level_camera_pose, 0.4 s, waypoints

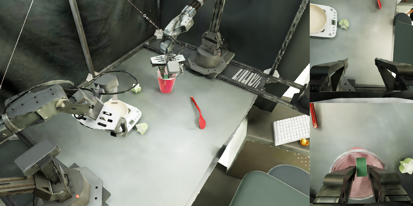R 52 659 813, -5 100 -4, -97 -5 -23, 19. L -116 510 381, 41 86 29, 84 -24 -48, 54. Camera 751, 0 72 69, 100 0 0
R513665453495600496403495477019 L471627345541586529584476452054

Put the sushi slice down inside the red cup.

R514670455499600499403499477004
